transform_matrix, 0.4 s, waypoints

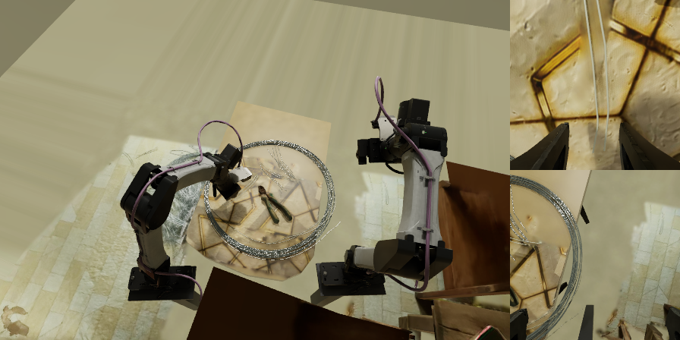R 277 -357 317, 47 1 -88, 0 -100 -1, 90. L 301 88 51, 11 -15 -98, -79 -61 1, 34. Camera -178 -7 983, 53 0 -85, -2 -100 -2
right matrix: 0.883 0.001 0.469 0.277 -0.002 -1.000 0.007 -0.357 0.469 -0.007 -0.883 0.317; gripper: 0.090
left matrix: 0.598 -0.794 0.110 0.301 -0.779 -0.608 -0.152 0.088 0.188 0.006 -0.982 0.051; gripper: 0.034

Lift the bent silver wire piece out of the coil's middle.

left matrix: 0.599 -0.793 0.114 0.298 -0.778 -0.609 -0.155 0.088 0.192 0.004 -0.981 0.010
